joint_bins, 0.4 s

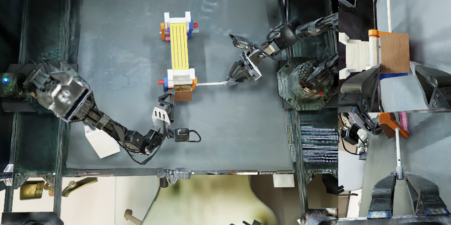R joints -42 3 69 97 59 -109, 4 -182 54, -48 75 -46, 71 3 -70, 13. L joints -34 37 11 73 78 -58, -54 20 60, 82 -46 -34, -38 -1 -92, 57. Camera -291 28 1039, 18 1 -98, -1 -100 -1

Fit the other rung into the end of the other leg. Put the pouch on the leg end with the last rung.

134 130 124 133 126 130 0 128 128 128 128 129 128 65
